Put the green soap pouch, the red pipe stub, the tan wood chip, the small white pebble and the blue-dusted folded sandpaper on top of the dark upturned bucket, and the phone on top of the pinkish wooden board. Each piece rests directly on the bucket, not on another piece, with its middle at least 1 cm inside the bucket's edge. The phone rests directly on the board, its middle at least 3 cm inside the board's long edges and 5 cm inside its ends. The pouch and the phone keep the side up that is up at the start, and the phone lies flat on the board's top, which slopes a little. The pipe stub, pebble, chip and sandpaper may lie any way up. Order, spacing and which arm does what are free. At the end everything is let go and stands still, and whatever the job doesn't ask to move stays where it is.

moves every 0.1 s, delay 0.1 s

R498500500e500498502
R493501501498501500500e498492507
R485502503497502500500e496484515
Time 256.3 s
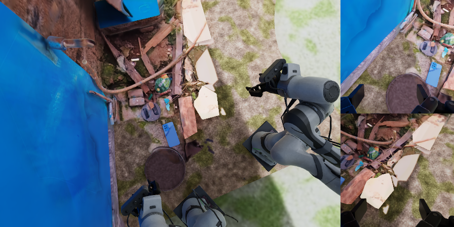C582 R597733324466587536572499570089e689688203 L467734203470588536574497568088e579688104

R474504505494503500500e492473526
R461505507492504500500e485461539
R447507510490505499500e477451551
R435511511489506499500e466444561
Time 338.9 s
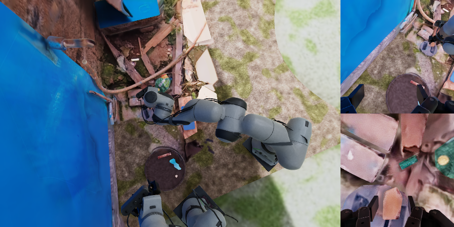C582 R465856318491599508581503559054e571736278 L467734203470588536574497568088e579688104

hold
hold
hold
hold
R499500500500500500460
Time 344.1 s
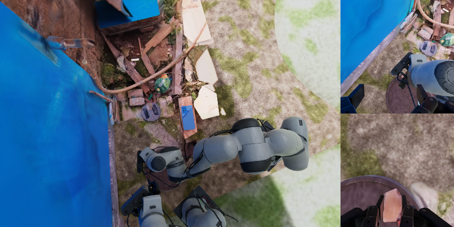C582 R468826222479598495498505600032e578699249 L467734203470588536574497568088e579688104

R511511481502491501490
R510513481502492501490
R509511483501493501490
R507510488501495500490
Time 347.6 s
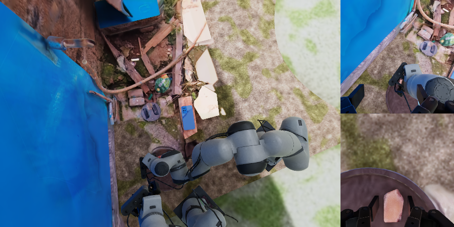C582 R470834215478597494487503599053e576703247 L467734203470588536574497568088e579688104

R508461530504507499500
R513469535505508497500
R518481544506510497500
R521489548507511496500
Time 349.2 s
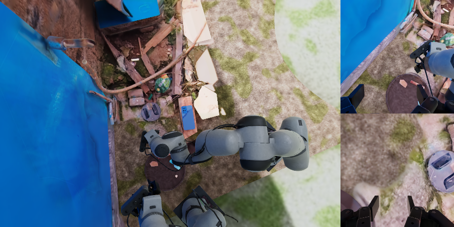C582 R472828259480596518519486597053e580696251 L467734203470588536574497568088e579688104

R516500544506510498500
R515500534505508498500
R514502535505508498500
R513504537506509498500
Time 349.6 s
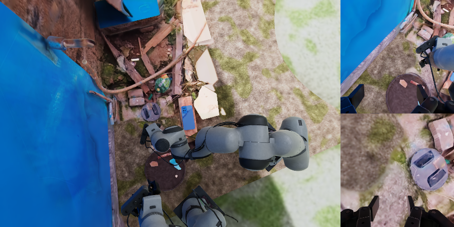C582 R474828270481595524526482595053e580697252 L467734203470588536574497568088e579688104

R513506544507511498500
R512505534505509498500
R510505536505509498500
R508504538506509498500
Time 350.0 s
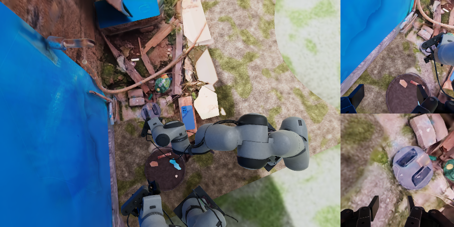C582 R476831281484594529534477591053e579698253 L467734203470588536574497568088e579688104

R507505545507510498500
R506504535506508498500
R506505537506509498500
R506506539506510498500
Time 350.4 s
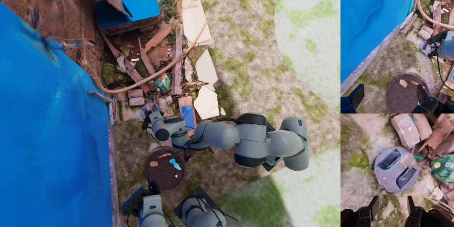C582 R477832291486593534539474588053e578700254 L467734203470588536574497568088e579688104

R506507545506511498500
R505505536505508498500
R505507537505509498500
R505508540506510498500
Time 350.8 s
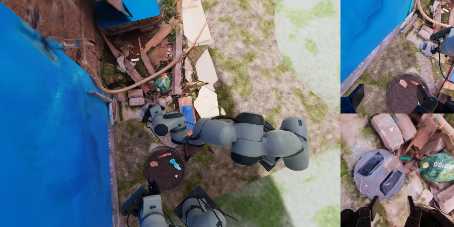C582 R479835303489591539547470583053e576704256 L467734203470588536574497568088e579688104

R506509546507511498500
R505507537505509498500
R505509539505510499500
R505509541506511499500
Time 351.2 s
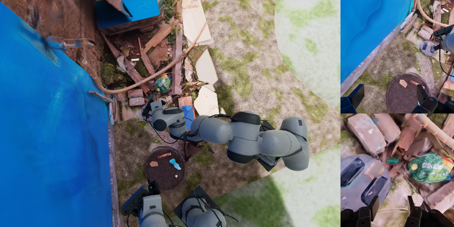C582 R480837313492589544552466578053e574708257 L467734203470588536574497568088e579688104

R506511547507512498500
R504508536505509498500
R504510537505510498500
R504511540506511499500
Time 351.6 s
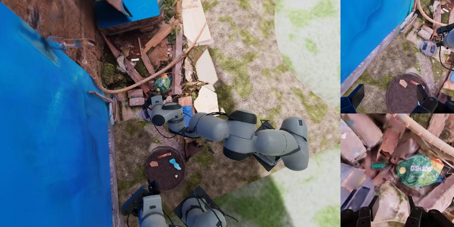C582 R481840324497587549558462572053e572713260 L467734203470588536574497568088e579688104

R505512543506513499500
R504511536505511499500
R503511532504510499500
R502509527503509499500
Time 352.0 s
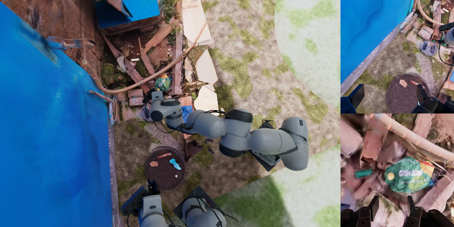C582 R482844336501584554565458564053e570720262 L467734203470588536574497568088e579688104

R502507524503508499500
R502506522502508499500
R503505519502507499500
R503504516501507499500
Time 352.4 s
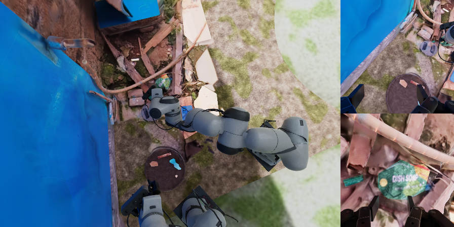C582 R482846341504582557567456560053e569725264 L467734203470588536574497568088e579688104

R503504513501506499500
R503503512501506499500
R503503512501506499500
R504503512500506499500
